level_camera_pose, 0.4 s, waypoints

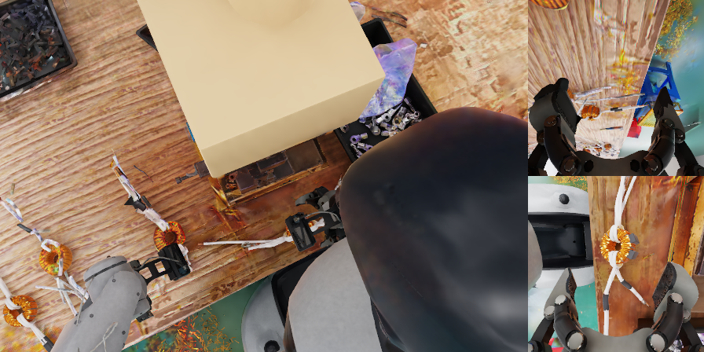R 106 1062 98, -42 88 -21, -42 2 91, 100. L -264 1041 -51, -11 99 -5, 48 1 -88, 95. Camera 1174, 0 98 19, 100 0 0
R527766274458588479458502591100 L434760237489599495548501412095

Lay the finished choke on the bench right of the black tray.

R524766273459588478456502590100 L434760237489599495548501412096
